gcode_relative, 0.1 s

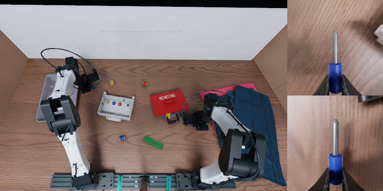R 281 -273 36, 2 15 -99, 100 1 2, 13. L 496 319 66, 21 -24 -95, -88 -47 -7, 13. Camera 41 18 876, 45 -1 -89, 0 -100 1

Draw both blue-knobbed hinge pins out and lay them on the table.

T1 G91 G1 X-0.3 Y0.0 Z-2.8 A0.0 B0.5 C-0.1 S0.0
T2 G91 G1 X-0.6 Y0.2 Z-6.3 A-0.3 B0.6 C0.2 S0.0
